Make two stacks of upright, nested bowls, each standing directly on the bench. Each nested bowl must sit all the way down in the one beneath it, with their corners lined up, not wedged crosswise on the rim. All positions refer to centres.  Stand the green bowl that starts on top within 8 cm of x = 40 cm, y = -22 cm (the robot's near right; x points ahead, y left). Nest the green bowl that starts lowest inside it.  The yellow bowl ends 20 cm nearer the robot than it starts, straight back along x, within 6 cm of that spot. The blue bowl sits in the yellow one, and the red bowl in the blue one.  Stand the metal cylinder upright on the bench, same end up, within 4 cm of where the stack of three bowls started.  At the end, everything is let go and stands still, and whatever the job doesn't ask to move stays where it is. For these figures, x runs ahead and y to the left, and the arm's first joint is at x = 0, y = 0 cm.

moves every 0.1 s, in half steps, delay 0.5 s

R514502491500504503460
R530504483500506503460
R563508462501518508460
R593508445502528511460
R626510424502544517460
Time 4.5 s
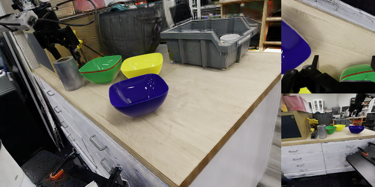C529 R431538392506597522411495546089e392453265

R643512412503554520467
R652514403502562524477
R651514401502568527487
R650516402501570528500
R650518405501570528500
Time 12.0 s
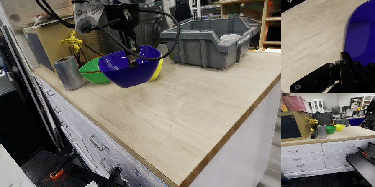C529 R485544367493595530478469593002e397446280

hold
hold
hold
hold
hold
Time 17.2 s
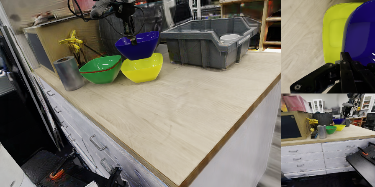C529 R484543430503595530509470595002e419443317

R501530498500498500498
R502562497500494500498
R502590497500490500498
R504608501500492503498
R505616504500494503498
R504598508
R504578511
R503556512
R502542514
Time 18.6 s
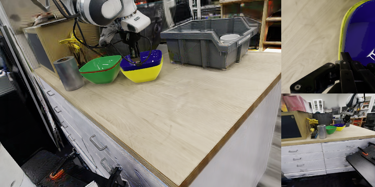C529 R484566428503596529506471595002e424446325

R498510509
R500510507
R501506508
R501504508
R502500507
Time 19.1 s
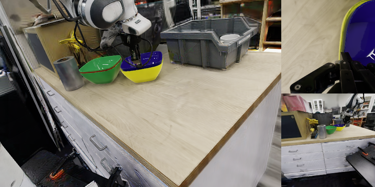C529 R484567428503595530506470595002e425446326

R501498506
R501498506
R501498506
hold
hold
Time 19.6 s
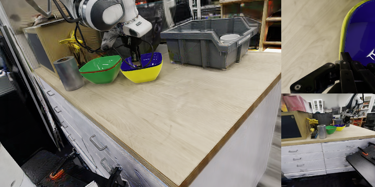C529 R484569428502595530505470595002e425447327

hold
hold
hold
hold
R500498497500500500518
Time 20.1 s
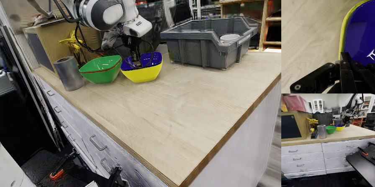C529 R484569429502595530505470595002e425447328

R500498497500500500518
R500504497499500502517
R499510494499500502507
R499516494
R499522494
R499520494
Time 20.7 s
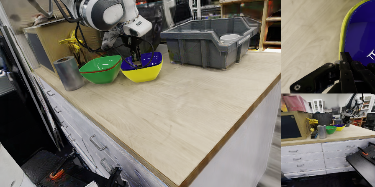C529 R484568430502595531505469595013e426447328

R501514496
R502510497
R503506500
R503506500
R503506500
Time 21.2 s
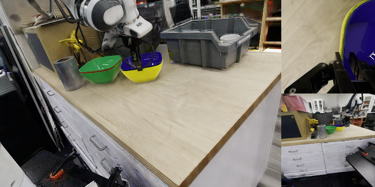C529 R484570429501595530506470595020e426447328

R503504500
R503504500
hold
hold
hold
hold
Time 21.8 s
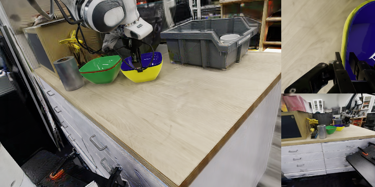C529 R484571429501595530505470595020e426447329

hold
R500500497500500500480
R500500497500500500480
R500500497498500499482
R498500499498500499493
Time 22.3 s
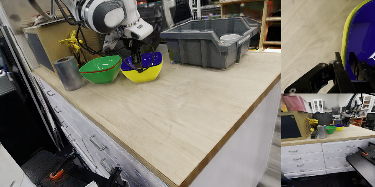C529 R484571429501595530505470595020e427448329

R497500498
R497500498
R497484498
R498466496
R498450496
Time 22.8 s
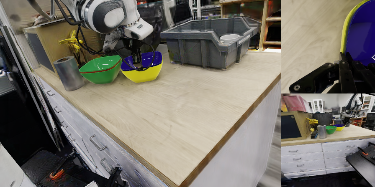C529 R485571429501595530505470595004e426448329

R497436498
R498442496
R500454497
R501468496
R501478496
R502482494
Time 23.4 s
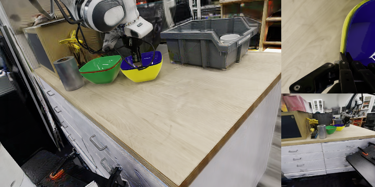C529 R484569429502595530503470595004e426447328

R502482494
R502482497
R500484500
R499490502
R496496502
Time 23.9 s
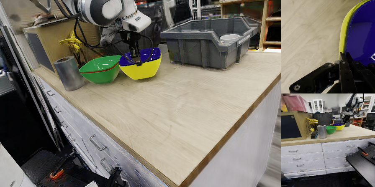C529 R484565429502595530503470595004e424446326

R496502502
R498504503
R499504502
R500504500
R502504501
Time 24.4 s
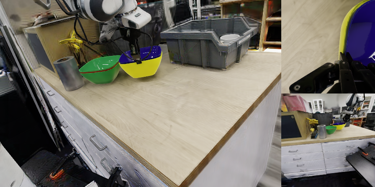C529 R485562429502596530505470595004e424446324

R502504501
R502504501
R500504500
R500504500
R502504501
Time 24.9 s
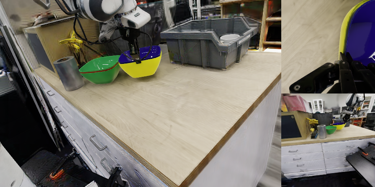C529 R484563429502596529505471595004e424446324

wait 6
R498498483
R496498465503498500496
R487498420503492500496
R475496379503488500496
R454492341506482499496
R435486317506476499496
R405484317508474499496
R381484322508474499496
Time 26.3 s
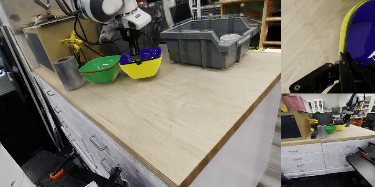C529 R484563427501596529505471596004e423445323

R385506357507478500496
R401526389507484500496
R434538428506490499496
R463540460506494499496
R483528482504496498496
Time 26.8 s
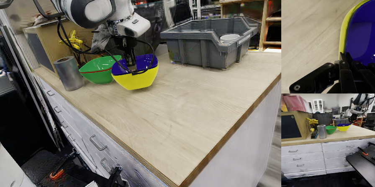C529 R476565400497596529493471595004e414442307

R492518491
R493514492
R493512492
R494512491
R494512491
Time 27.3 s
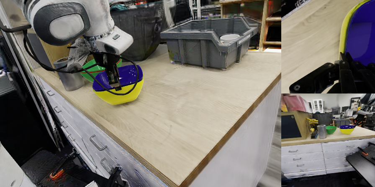C529 R465569388495595530488469594004e405442294

R496510492
R495508494
R498506496
hold
hold
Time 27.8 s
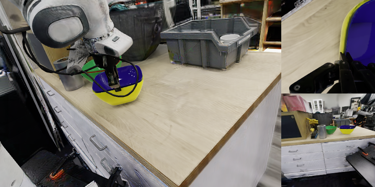C529 R464570387495595531487468594004e405442294

hold
hold
R500498500500500500520
R500498500500500500520
R501482496500502500519
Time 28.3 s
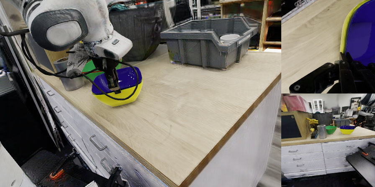C529 R464571386495595531486468594004e405442294

R502464491500504500510
R489430504500510500500
R475400516497516500500
R448396556497522500500
R429404592496526499500
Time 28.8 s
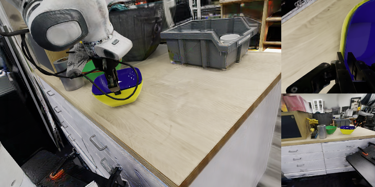C529 R464571386495595531486468594024e404442293

R417424615493528500500
R412442629492530501500
R414452636490530503500
R417458642489532504500
R421462646489530504500
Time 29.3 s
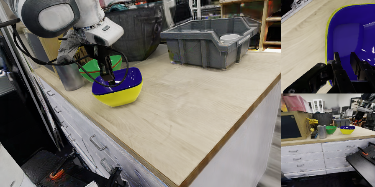C529 R458558394498594534493466594024e399443289

R425462651489530504500
R432464641491528506500
R438466633491524506500
R456474607492520504500
R472480584492516504500
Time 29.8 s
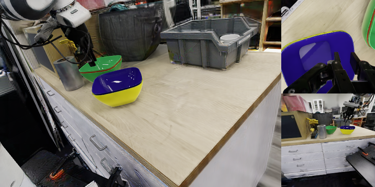C529 R439547419504595532507467594024e396443296

R491488553493512502500
R503492530493510502500
R508494513494508501500
R509494504496508499500
R507492500494508498500
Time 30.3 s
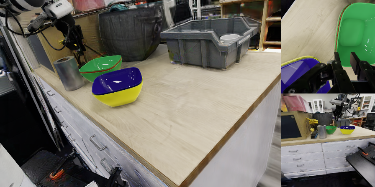C529 R426542439506595530516469594024e400442308

R506492499494508498500
R504492501496506499500
R503496502
hold
hold
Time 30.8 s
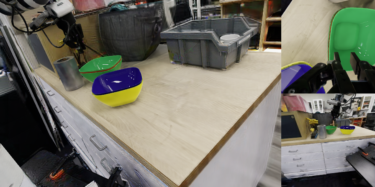C529 R425542444505595530519470594024e403442313

hold
hold
hold
hold
hold
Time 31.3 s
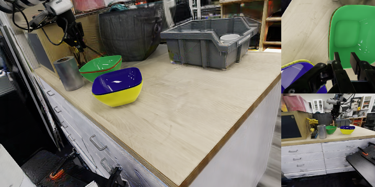C529 R426541444506596527521472594024e403442314

R500512497
R500528497
R500560497500502500500
R498590496501504498500
R502612501
R501622506504504501500
R502604511
R502584514
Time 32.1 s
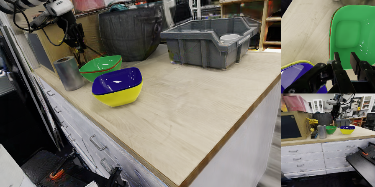C529 R425543444506596526521473594024e405443316

R501560516
R500544513
R498526509
R498512509
R500504507
